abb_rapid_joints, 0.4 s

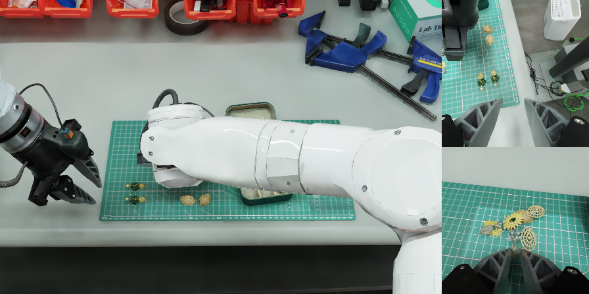R joints -159 84 149 -81 165 12 -54, 556 46 14, 50 4 -86, 6 -100 -1, 11. L joints -39 -51 58 -72 -65 -11 -75, 458 191 83, -12 -45 -88, -97 26 0, 26. Camera 2 0 850, 57 -3 -82, -4 -100 0
T_ROB_R: MoveAbsJ [-159.5,83.5,148.7,-80.6,164.6,12.0,-53.9], vmax, fine, tool0;
T_ROB_R: g_MoveTo 11.3;
T_ROB_L: MoveAbsJ [-39.2,-50.6,58.2,-72.4,-65.0,-10.7,-74.9], vmax, fine, tool0;
T_ROB_L: g_MoveTo 25.8;

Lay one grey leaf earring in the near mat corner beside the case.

T_ROB_R: MoveAbsJ [-159.1,83.7,149.0,-80.4,165.1,12.6,-54.4], vmax, fine, tool0;
T_ROB_R: g_MoveTo 7.4;
T_ROB_L: g_MoveTo 24.3;
